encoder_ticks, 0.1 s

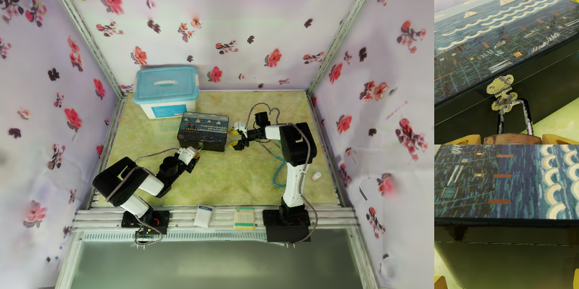R joints 11 120 66 -7 -65 -58, 379 -76 56, 3 93 -37, 100 -4 -1, 63. L joints -37 90 9 67 -3 10, 290 100 89, 81 -53 -26, -58 -80 -17, 29. Camera -165 -3 950, 50 -1 -87, -1 -100 0
2172,3408,2796,1971,1314,1392,63,1626,3074,2155,2806,2009,2156,29

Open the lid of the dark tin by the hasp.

2163,3406,2811,1943,1298,1382,64,1623,3099,2154,2830,2035,2148,19
